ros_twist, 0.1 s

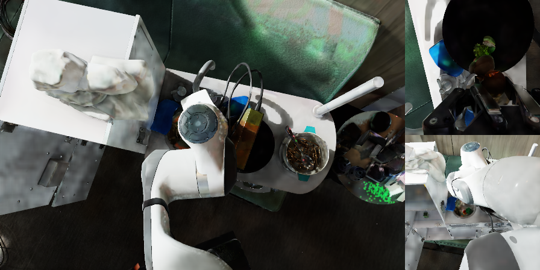R 540 -291 162, 7 -17 -98, -75 64 -16, 43. Camera 406 -201 1051, 16 -6 -99, -33 -95 0

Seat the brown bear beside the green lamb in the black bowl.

twist: {linear: {x: -0.093, y: -0.108, z: 0.006}, angular: {x: 0.00, y: 0.23, z: 0.30}}
gripper: {position: 0.003}
